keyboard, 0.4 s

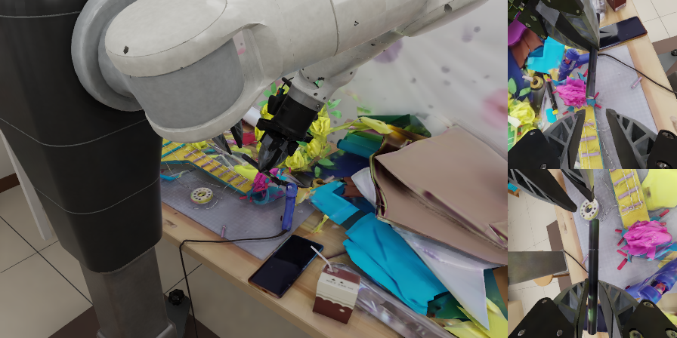R 26 431 684, -48 87 -13, 73 47 49, 11. L -50 423 765, 37 90 -24, -78 16 -61, 26. Camera 579, 0 54 84, 100 0 0

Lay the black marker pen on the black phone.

R> d35 r1 s40 e21 l11 x11 L> a46 f39 s12 k8 q8 j3
